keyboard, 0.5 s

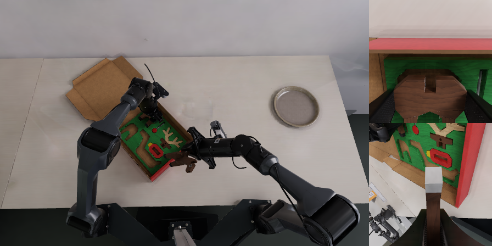R 8 778 212, -73 67 14, 47 64 -61, 10. L -143 919 406, 1 100 -1, 67 -2 -74, 70. Camera 956, 0 93 37, 100 0 0

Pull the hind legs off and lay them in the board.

R> a6 f5 w13 k14 e13 j1 x10 L> x40
